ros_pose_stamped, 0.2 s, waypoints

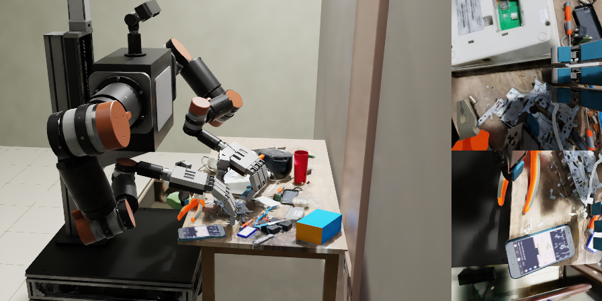R 208 -77 51, -14 5 -99, -85 51 15, 141, tips -102 -34 149, -161 -197 129, -136 -220 124, -106 -237 123. L 325 50 53, -23 20 -95, 97 14 -21, 36, tips -102 64 136, -98 114 134, -72 130 133, -42 139 125. Camera 477 -1714 864, -10 93 -34, 99 10 0
right_pose: {position: {x: 0.2076, y: -0.0772, z: 0.0505}, orientation: {x: 0.492, y: -0.868, z: -0.057, w: 0.049}}
right_gripper: {position: 0.1407}
right_thumb: {thumb_x: -0.1018, thumb_y: -0.0344, thumb_z: 0.1493}
right_index: {index_x: -0.1613, index_y: -0.1972, index_z: 0.1294}
right_middle: {middle_x: -0.1356, middle_y: -0.2201, middle_z: 0.1238}
right_ring: {ring_x: -0.1056, ring_y: -0.2373, ring_z: 0.1225}
left_pose: {position: {x: 0.3252, y: 0.0503, z: 0.0529}, orientation: {x: -0.655, y: -0.739, z: 0.001, w: 0.156}}
left_gripper: {position: 0.0363}
left_thumb: {thumb_x: -0.1016, thumb_y: 0.0642, thumb_z: 0.1365}
left_index: {index_x: -0.0981, index_y: 0.1136, index_z: 0.1344}
left_middle: {middle_x: -0.0718, middle_y: 0.1295, middle_z: 0.1327}
left_ring: {ring_x: -0.0421, ring_y: 0.1388, ring_z: 0.1249}

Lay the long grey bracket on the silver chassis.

right_pose: {position: {x: 0.2076, y: -0.0768, z: 0.0487}, orientation: {x: 0.492, y: -0.867, z: -0.058, w: 0.049}}
right_gripper: {position: 0.1408}
right_thumb: {thumb_x: -0.1013, thumb_y: -0.0347, thumb_z: 0.1493}
right_index: {index_x: -0.1615, index_y: -0.1975, index_z: 0.1292}
right_middle: {middle_x: -0.1353, middle_y: -0.2197, middle_z: 0.1241}
right_ring: {ring_x: -0.1053, ring_y: -0.2369, ring_z: 0.1228}
left_pose: {position: {x: 0.3268, y: 0.0494, z: 0.0513}, orientation: {x: -0.655, y: -0.740, z: -0.005, w: 0.155}}
left_gripper: {position: 0.0402}
left_thumb: {thumb_x: -0.1017, thumb_y: 0.0649, thumb_z: 0.1361}
left_index: {index_x: -0.0982, index_y: 0.1139, index_z: 0.1345}
